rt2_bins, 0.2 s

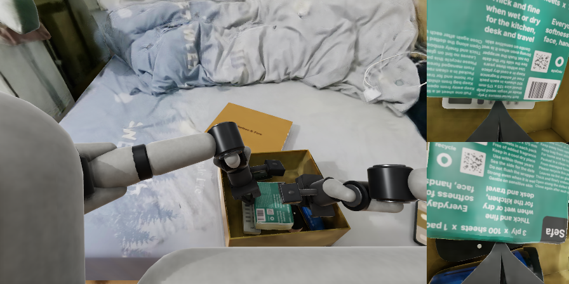R 348 -165 67, 23 35 -91, 96 8 27, 0. L 353 -44 66, -23 -34 -91, -96 -8 27, 0. Base. Camera 65 59 602, 70 0 -72, 0 -100 0

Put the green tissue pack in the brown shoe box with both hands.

0 129 127 128 128 128 128 255 126 128 128 128 129 127 255 128 128 128
